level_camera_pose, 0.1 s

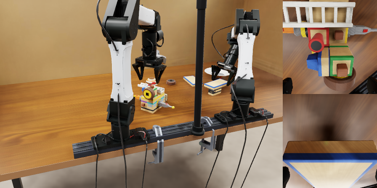R 412 463 1223, -41 87 -28, 56 0 -83, 95. L 31 366 995, 1 100 -2, 82 -2 -57, 83. Camera 517, 0 40 92, 100 1 0
R603616556459587472556500417095 L508592499501600498582498443083

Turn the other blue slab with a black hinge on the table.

R602616555459587471558500419096 L508592499501600498582498443084
